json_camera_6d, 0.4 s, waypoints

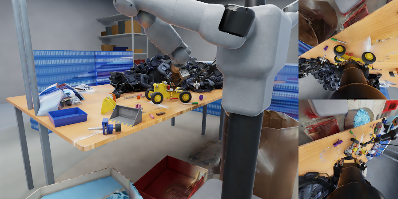R 319 -132 1276, -74 64 20, -59 -49 -64, 48. L 146 -57 1160, 0 54 84, -93 31 -20, 0. Camera 295, 0 -97 -23
{"right": {"position": [0.319, -0.132, 1.276], "rotation": [0.314, 0.595, -0.740, -0.593, -0.486, -0.642], "gripper": 0.048}, "left": {"position": [0.146, -0.057, 1.160], "rotation": [0.365, 0.781, -0.506, -0.931, 0.306, -0.200], "gripper": 0.000}}

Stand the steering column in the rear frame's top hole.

{"right": {"position": [0.257, -0.155, 1.242], "rotation": [0.474, 0.788, -0.393, -0.350, -0.241, -0.905], "gripper": 0.005}, "left": {"position": [0.146, -0.057, 1.159], "rotation": [0.366, 0.781, -0.506, -0.931, 0.306, -0.200], "gripper": 0.000}}
